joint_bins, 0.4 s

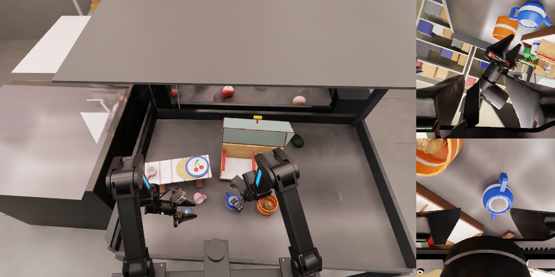R joints 17 144 54 19 -7 -21, 339 -124 105, 25 20 -95, -63 77 0, 83. L joints 3 135 44 -7 67 81, 248 105 221, 0 -93 -37, 94 13 -31, 51. Camera -84 30 1219, 57 0 -82, -3 -100 -2

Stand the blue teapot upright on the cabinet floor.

135 138 133 134 126 124 255 128 128 128 128 128 128 155
